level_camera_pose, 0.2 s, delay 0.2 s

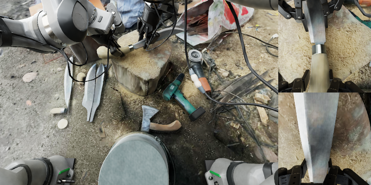R 17 487 492, -24 96 -16, 53 0 -85, 44. L -89 484 441, 40 91 15, 36 0 -93, 42. Camera 711, 0 90 43, 100 0 0
R504622373476596484553500415044 L478621360540591515536500407042

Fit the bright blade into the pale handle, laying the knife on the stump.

R497622370476596484553500415004 L479621360540590515536500407003
